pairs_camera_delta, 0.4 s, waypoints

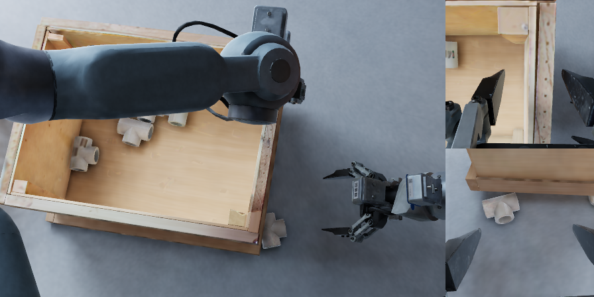R 179 97 1225, -72 11 68, 6 -97 22, 89. L 80 -89 1106, 13 0 99, 98 12 -13, 56. Camera 1330, 0 -22 -98

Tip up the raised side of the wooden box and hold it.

R: position x=+0 y=+0 z=+0 grip=-1 | L: position x=+1 y=+1 z=+7 rotation rx=+0.3 ry=+0.1 rz=+0.4 grip=-42
